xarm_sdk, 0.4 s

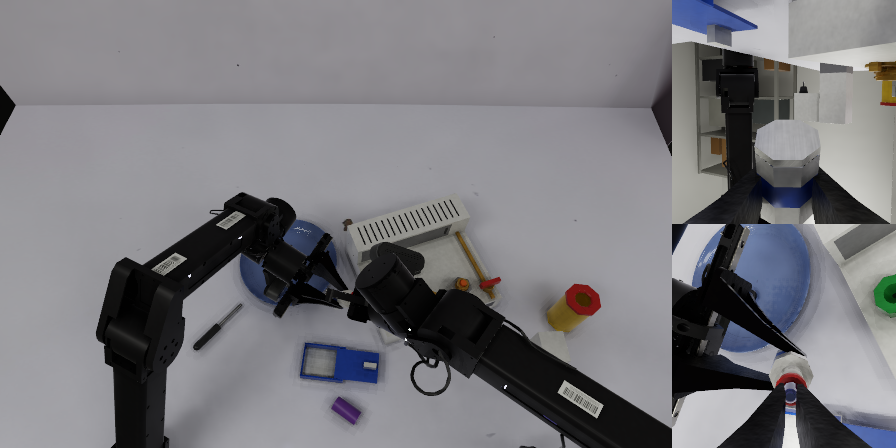R 248 -33 174, 50 38 -78, -4 -89 -45, 7. L 270 -2 120, -45 -85 -28, 88 -47 0, 28. Camera -45 -5 877, 52 2 -85, 2 -100 -1
right.set_servo_cartesian([247.6, -32.8, 173.9, -149.8, -25.5, -16.6])
right.set_gripper_position(67)
left.set_servo_cartesian([269.6, -2.4, 120.0, 179.6, 73.5, 61.8])
left.set_gripper_position(269)

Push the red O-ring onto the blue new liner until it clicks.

right.set_servo_cartesian([246.8, -33.2, 172.8, -150.0, -25.4, -16.4])
right.set_gripper_position(243)
left.set_gripper_position(156)
